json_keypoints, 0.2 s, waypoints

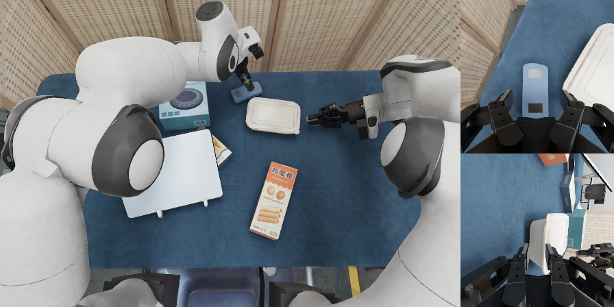R 595 -275 55, 0 88 -47, 0 47 88, 24. L 717 -37 95, 16 -30 -94, -89 -46 0, 68. Camera 137 -19 826, 38 2 -92, 6 -100 0
{"right": {"points": [595.5, -380.6, 111.4, 595.2, -285.1, 35.6, 595.5, -264.4, 74.3]}, "left": {"points": [698.3, -0.8, 207.4, 678.3, -57.7, 94.7, 756.2, -17.0, 94.6]}}

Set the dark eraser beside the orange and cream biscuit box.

{"right": {"points": [595.5, -380.6, 111.4, 595.2, -285.2, 35.4, 595.5, -264.4, 74.4]}, "left": {"points": [700.5, 0.1, 205.1, 680.7, -57.1, 92.5, 759.1, -16.4, 92.7]}}
